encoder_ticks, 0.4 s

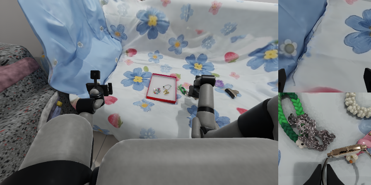R joints -4 -2 19 -103 -15 79 -13, 564 -330 59, 45 -13 -88, -28 -96 0, 6. L joints 23 19 14 -141 17 46 -2, 540 272 181, 93 1 -37, 1 -100 0, 89. Torso joints 302. Base. Camera 60 62 617, 69 -1 -72, -1 -100 1
1998,2022,2264,874,1880,2949,1898,6,2310,2261,2207,448,2242,2577,2022,89,302,0,0,2048

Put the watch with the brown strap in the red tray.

1989,2026,2263,862,1880,2958,1895,0,2310,2261,2207,448,2242,2577,2022,89,302,0,0,2048
